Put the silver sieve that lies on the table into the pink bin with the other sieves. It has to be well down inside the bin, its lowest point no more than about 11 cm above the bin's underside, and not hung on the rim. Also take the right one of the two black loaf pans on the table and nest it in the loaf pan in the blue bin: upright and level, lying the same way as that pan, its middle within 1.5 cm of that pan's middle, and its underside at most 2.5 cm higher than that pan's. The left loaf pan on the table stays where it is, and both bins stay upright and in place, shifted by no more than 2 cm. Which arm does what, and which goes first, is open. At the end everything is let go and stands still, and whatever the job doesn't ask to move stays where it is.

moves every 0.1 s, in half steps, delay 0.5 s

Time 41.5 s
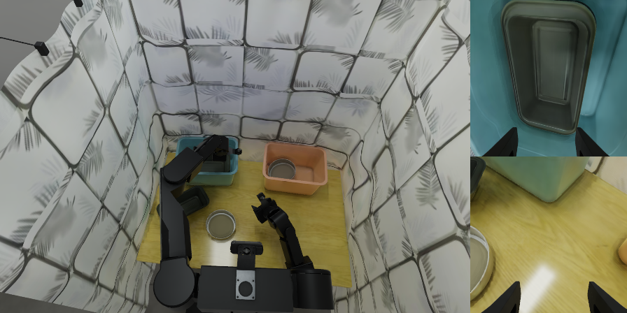C557 R527811385456560567580493560050e584822295 L480800444482594530501530405042e446727374

R453522492490486498500 L480490504
R454520494493488499500e492494527 L485490504
R458516494493490499500e493494525 L494492502
R466516493495490498500 L500496500
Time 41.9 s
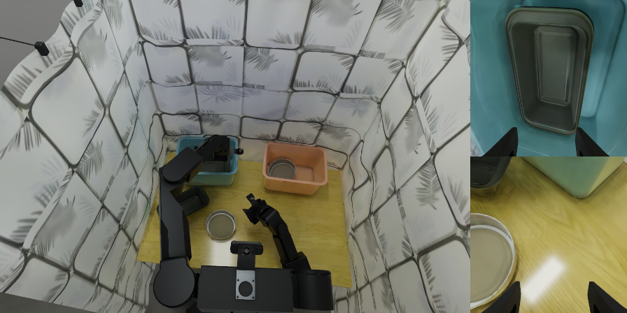C557 R516817383451566556572495569050e581822299 L481799443482594530500531405042e445726374

R475512498495492498500
R475512493495492498500
R472508497496494502500
R472508495496494502500
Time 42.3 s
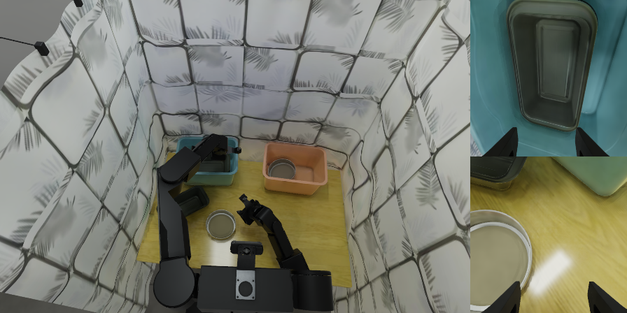C557 R509821382448570549567498574050e579822303 L479799443482594530501531405042e444726373

R471510493496494500500e496496517
R476504495496494502500e502494519
R485502496
R495506498
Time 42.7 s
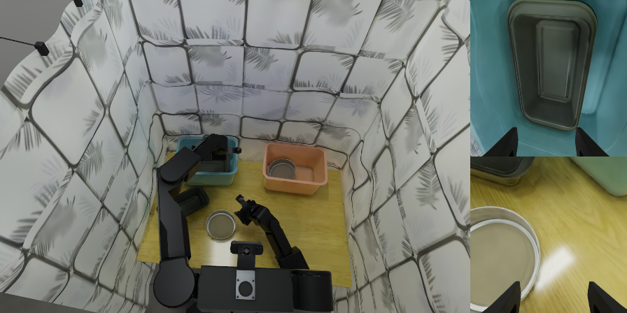C557 R507823382448572546565498576050e579821306 L479798443483594530501531405042e444726373

R497508497
R497506497
R497504497
hold
